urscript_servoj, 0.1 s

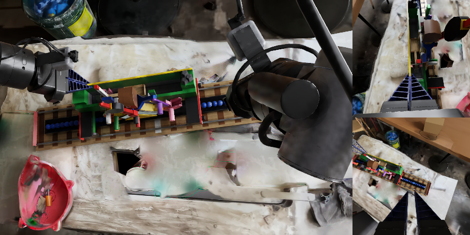R joints -61 -97 70 -135 -59 40 -48, 367 -230 277, 50 29 -82, 50 -87 0, 19. L joints -66 56 -84 -68 -52 -40 -10, 432 153 117, 8 -57 -82, -99 -12 -1, 4. Camera 142 -205 855, 26 17 -95, 3 -99 -17
servoj([-1.0701, -1.6906, 1.2273, -2.3572, -1.0249, 0.6911, -0.8290]) # right
rq_move(209) # right
servoj([-1.1452, 0.9711, -1.4747, -1.1897, -0.9149, -0.7060, -0.1661]) # left
rq_move(245) # left

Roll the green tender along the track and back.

servoj([-1.1190, 0.9990, -1.4552, -1.1742, -0.8920, -0.7383, -0.1159]) # left
rq_move(255) # left
